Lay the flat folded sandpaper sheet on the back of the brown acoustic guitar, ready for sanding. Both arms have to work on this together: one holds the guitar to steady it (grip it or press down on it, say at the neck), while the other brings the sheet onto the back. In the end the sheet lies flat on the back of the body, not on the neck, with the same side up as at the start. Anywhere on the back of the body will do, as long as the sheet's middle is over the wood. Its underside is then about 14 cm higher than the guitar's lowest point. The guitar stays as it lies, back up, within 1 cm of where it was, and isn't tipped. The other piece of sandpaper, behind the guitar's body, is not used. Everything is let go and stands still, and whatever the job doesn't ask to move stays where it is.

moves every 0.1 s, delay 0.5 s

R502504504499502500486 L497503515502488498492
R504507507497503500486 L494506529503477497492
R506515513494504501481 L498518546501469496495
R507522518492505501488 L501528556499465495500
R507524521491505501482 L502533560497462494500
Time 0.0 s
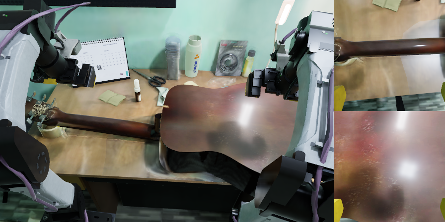C546 R568605368507588547599499488094 L437613380505589545599500488095

R507523521491505501487 L501531561498460495500
R507523521491505501481 L500525560499459496500
R507521521492505501487 L500523558500459497500
R505521519492505501482 L500525556499459497500
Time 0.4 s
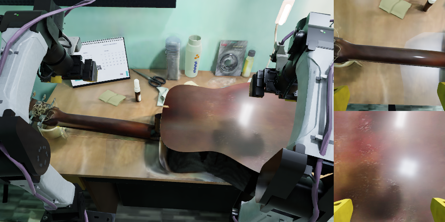C546 R569608371507590543599499486073 L438616388500589545600497505087

R505522518492506500488 L500529553497459497500
R504524515492506500482 L500534555499460496500
R504526514492505500488 L501538556502460496500
R504528513492505500482 L500549541500465497500
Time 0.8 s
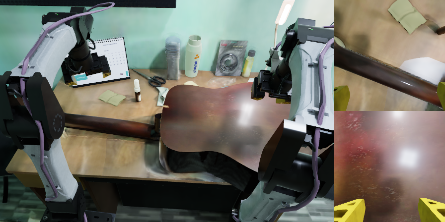C546 R572618379506595531598500482045 L441630411489593536590495543087

R503529512492504501488 L500557527497470499500
R501527507494503501484 L499554516495480500500
R500525502495502500490 L498545518497487501500
R498520497495501500500 L496532508497493502500
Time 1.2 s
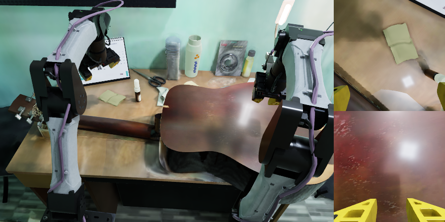C546 R573626384506597524598499478025 L443640432482593532571490569087

R498516495495501500500 L495524498495496503500
R498511496496501500500 L495514491495497503500
R498509496496501500500 L495504493497498503500
R497507495497501500500 L495501494498498503500
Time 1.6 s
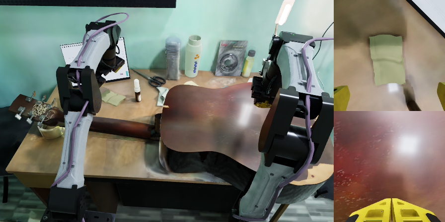C546 R575635388505598517597499475000 L444659446478594526550488586087

R497507495496500500500 L495496496499498503500
R497507495496500500500 L495496496499498503500
R497505495497500500500 L495495495499498503500
R498505495497500500500 L496496497
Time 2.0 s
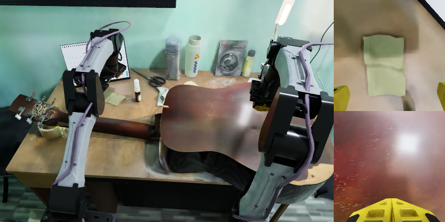C546 R575637388505599516597499474000 L444666446477595522548491587087

R499504495497501500500 L497496497
R500502497 L499497497
L500498498
hold
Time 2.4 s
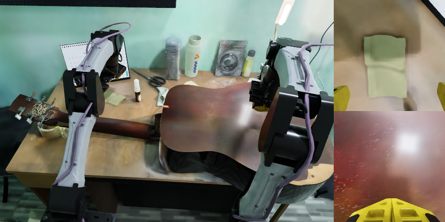C546 R575638388506599516597499474000 L444666447476595522548492588087

hold
R500503500 L497507501500499504508
R500504502501499500500 L494514503500498509508
R500506502 L497526508500498510505
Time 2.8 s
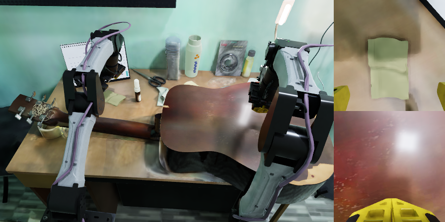C546 R575639388506599515596498474000 L443666446474594521547493588087

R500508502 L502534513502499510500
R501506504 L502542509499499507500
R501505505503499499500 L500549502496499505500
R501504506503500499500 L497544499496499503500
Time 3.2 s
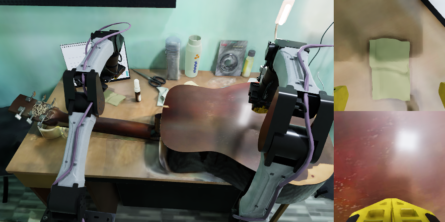C546 R574640387506599513596498473000 L442667445471594520546495589094

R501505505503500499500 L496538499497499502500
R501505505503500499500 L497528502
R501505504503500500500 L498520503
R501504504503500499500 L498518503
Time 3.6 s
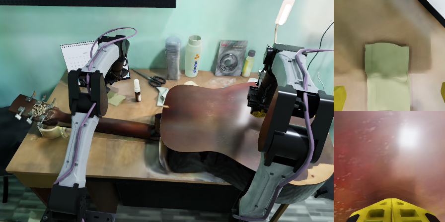C546 R574643386505599511596498473000 L443673447464591521546498589094

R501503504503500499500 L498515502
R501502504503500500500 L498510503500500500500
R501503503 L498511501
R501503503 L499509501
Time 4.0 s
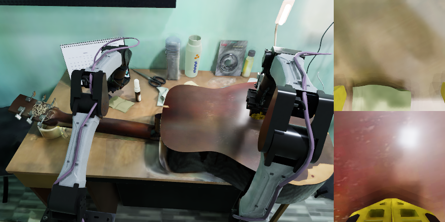C546 R574646386505599511596498474000 L443681446463591518546502589094

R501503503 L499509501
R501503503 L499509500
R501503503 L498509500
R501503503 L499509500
